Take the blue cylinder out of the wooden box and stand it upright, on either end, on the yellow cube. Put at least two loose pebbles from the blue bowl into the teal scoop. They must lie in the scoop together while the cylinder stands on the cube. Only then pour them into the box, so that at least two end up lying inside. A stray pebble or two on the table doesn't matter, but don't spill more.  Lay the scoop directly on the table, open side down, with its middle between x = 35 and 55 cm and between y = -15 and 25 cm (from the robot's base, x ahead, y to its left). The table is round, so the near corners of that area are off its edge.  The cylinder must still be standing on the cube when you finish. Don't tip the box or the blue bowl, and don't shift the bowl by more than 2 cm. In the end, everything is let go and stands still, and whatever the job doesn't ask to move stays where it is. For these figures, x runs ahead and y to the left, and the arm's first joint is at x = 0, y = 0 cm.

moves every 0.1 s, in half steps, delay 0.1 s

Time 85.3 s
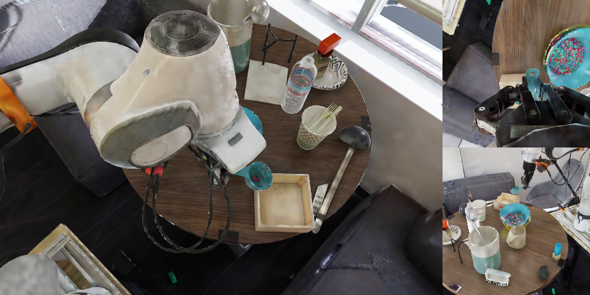C564 R506639308512599500513498599021e396576243

R623494507506584522490
R608522516508584521490
R593544523511584520490
R567556527510572517490
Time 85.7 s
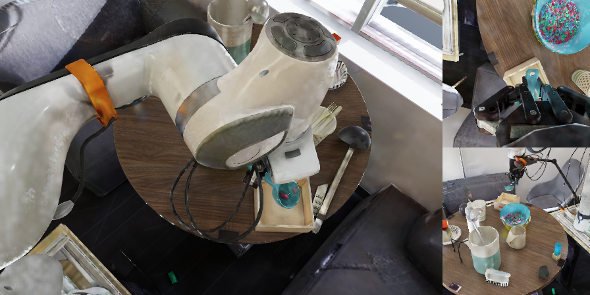C564 R523640307501600501553499585021e417575246

R546558529508560512490
R527534529507540505490
R513512525504524500490
R504494521503514497490
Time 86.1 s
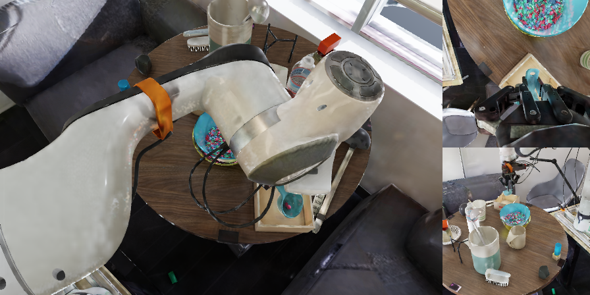C564 R530650308493600505574502568021e429576246

R503488519503508497490
R501488518502506496490
R500490515502506496490
R501494513502504496490
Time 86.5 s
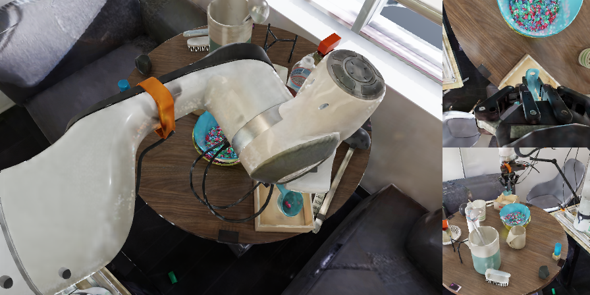C564 R530649309493600506576501565021e430577246

R502496505
hold
hold
hold
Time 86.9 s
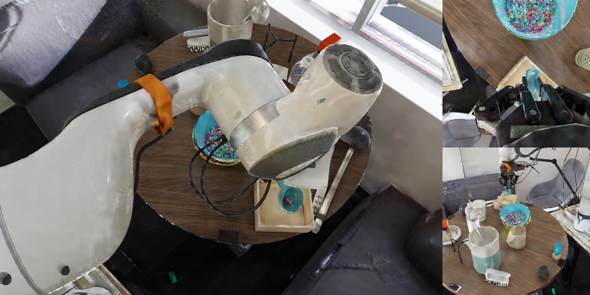C564 R531649310495600506577500564021e430577246

hold
R496500500
R496500500
R496500500
hold
R496502498
R496504498
R496504498
hold
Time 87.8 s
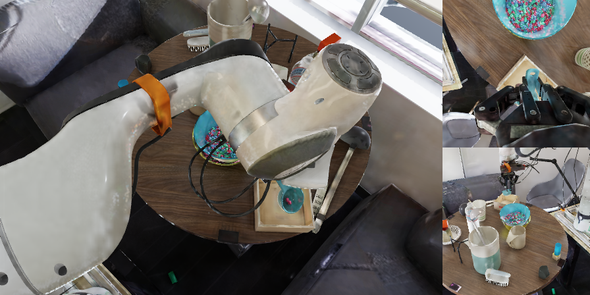C564 R530649310495600506577500564021e429577246

hold
hold
hold
R503498497511500509490
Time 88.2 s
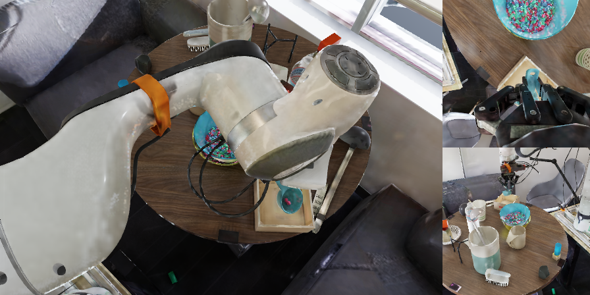C564 R530649310495600506577500564021e429577246

R506498496521500518490
R512500488535500530490
R517502481545498541490
R525502478552496546490
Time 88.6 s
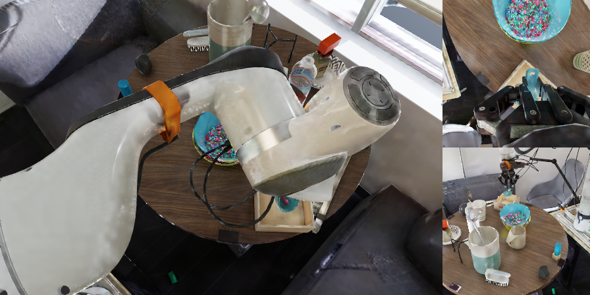C564 R530649310487597518578498563021e431577245

R533502479555494550490
R537498479557494551490
R540494478558492551490
R543494475558492551490
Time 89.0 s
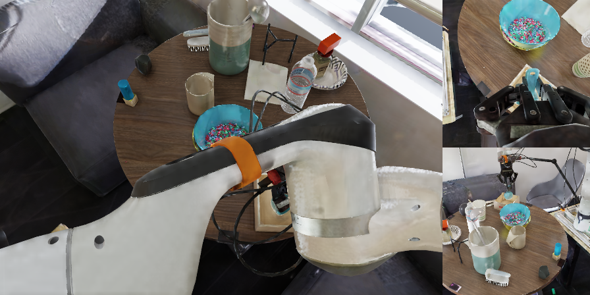C564 R533649305467583544579499561021e441580240

R546494470559492549490
R547498466559492549490
R548502464561492550490
R547508461561490550490
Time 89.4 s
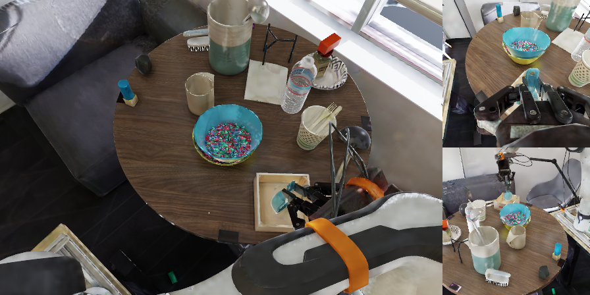C564 R537648300450557566579499561021e457588233

R548514460561490550490
R544520463555490545490
R539522465548492540490
R532518472539490532490
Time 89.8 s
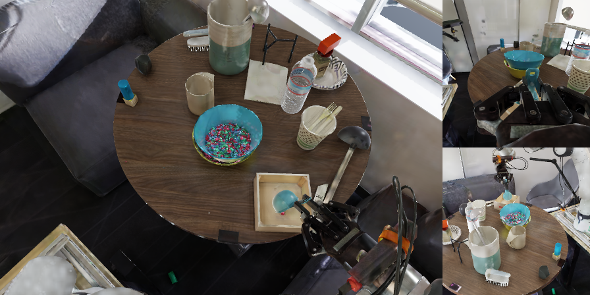C564 R543650294441522577579500561021e472602225

R522512479528490525490
R514504487517490516490
R508500492509492510490
R503498497503492508490
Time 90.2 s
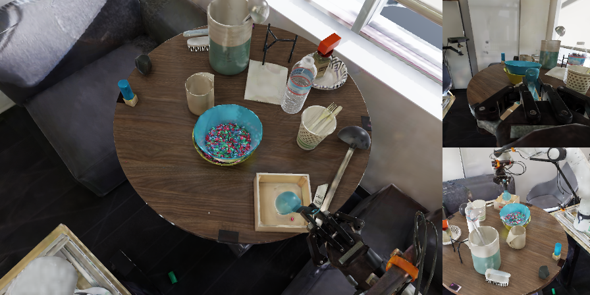C564 R546652291439504579579498561021e479613222

R500496496499492506490
R498498495499492506490
R498502495499494508490
R499508497499494506490
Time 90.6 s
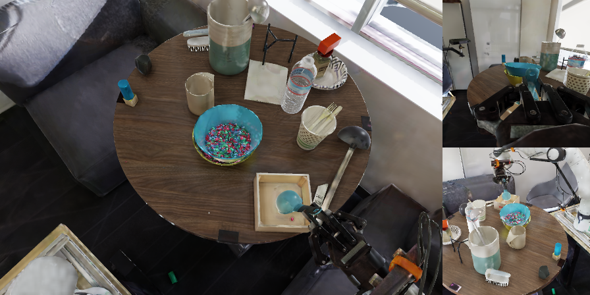C564 R547651291438503578578498562021e480614221

R501510498500496504490
R500508500
R499506502
hold
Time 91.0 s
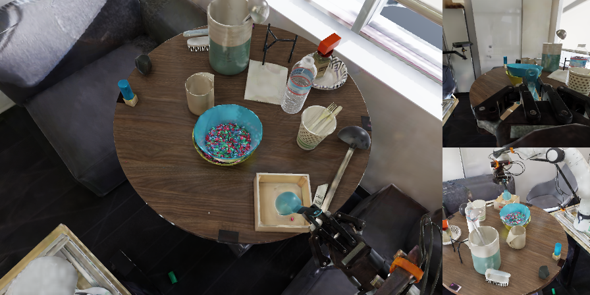C564 R547652290436500577577500564021e481616221

hold
hold
hold
R496502498
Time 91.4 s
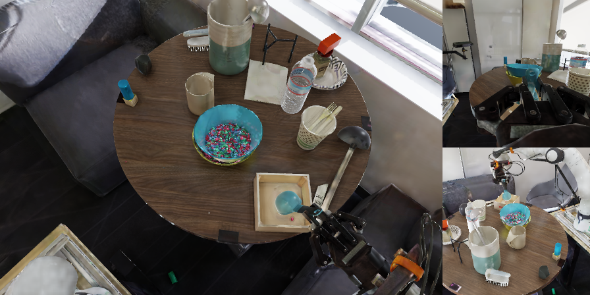C564 R547652291436500577577500564021e482617221

R497502497
R497502497
hold
hold
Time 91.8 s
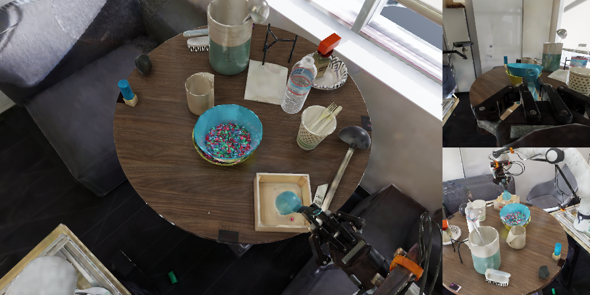C564 R547652291436501577577500564021e482617221

hold
hold
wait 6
R497462501
R497422501
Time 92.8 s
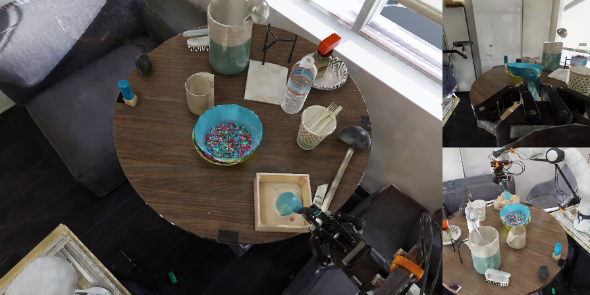C564 R547652290436502577577500564021e481616221

R473384506
R450358511498504499490
R403394519497506501490
R360438527496508500490
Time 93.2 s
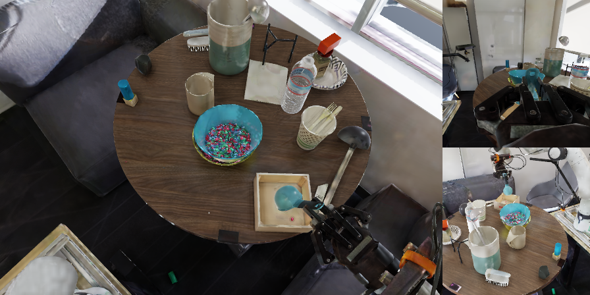C564 R543639291435504576576499565021e476608223

R332482536497510501490
R319508546497514501490
R318524559497518501490
R318530569497518501490
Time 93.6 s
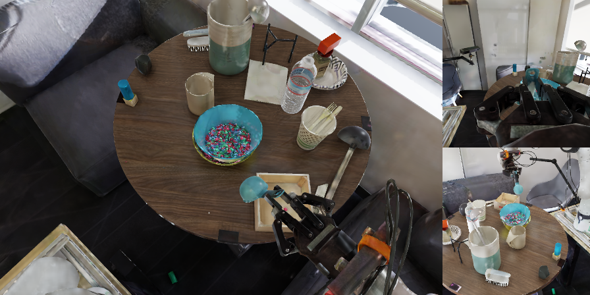C564 R521633295434507575575500566021e458590227

R324532581496520498490
R334528592495520496490
R343526602494518493490
R350524610493516491490
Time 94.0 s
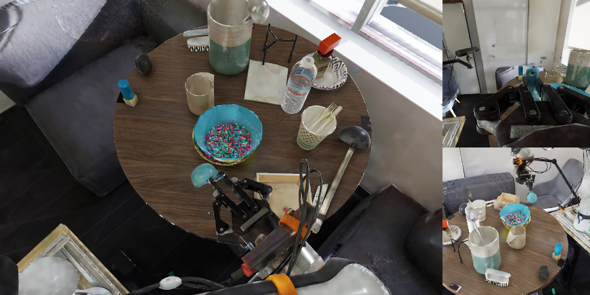C564 R495637305437506578578502563021e436578236

R375548598493516491490
R401572584495514491490
R442592553496512494490
R475598533500510496490
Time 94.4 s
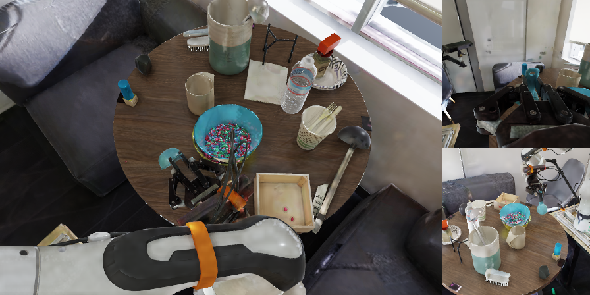C564 R475645317441512580581501559021e418574244

R501582522503508499490
R514564519504506500490
R525544513
R531530505503502499490
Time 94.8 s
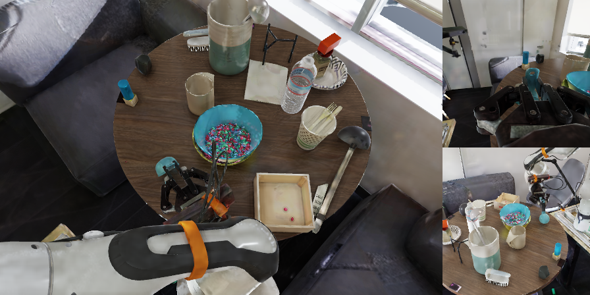C564 R471659318445515582583501556021e418575244

R539526491497500497490
R545530476492498492490
R553544464488498488490
R559556458482498486490
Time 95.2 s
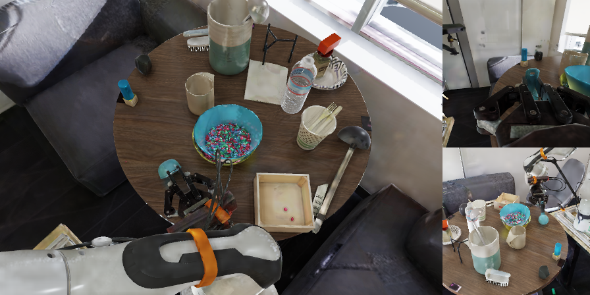C564 R473662315446515583584501555021e421575243

R559566460478498484490
R554572465478496484490
R549574473477496483490
R543572481478496484490
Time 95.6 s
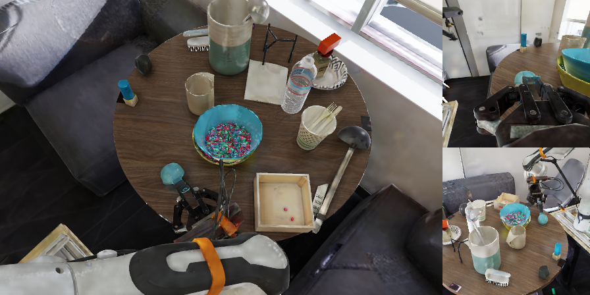C564 R478670308448527581584501554021e423575241

R537562490480496485490
R533550495482496486490
R528542501486496487490
R525536507487496490490
